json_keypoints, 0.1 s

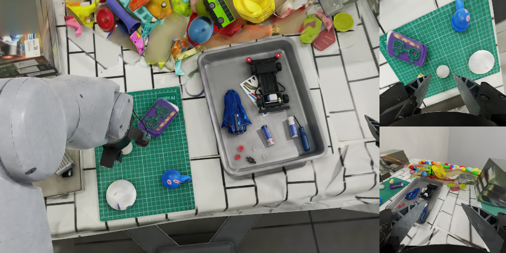R 356 -385 202, 74 34 -58, 40 -92 -2, 78. L 371 151 52, 0 0 -100, -94 34 0, 50. Camera 155 14 997, 24 -2 -97, -9 -100 0
{"right": {"points": [266.8, -425.9, 271.6, 335.9, -340.3, 202.9, 375.2, -430.5, 200.5]}, "left": {"points": [370.3, 150.8, 171.6, 337.8, 162.7, 51.5, 403.7, 139.0, 51.7]}}

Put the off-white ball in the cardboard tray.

{"left": {"points": [369.9, 150.2, 157.9, 337.3, 162.1, 37.9, 403.0, 138.5, 38.0]}}
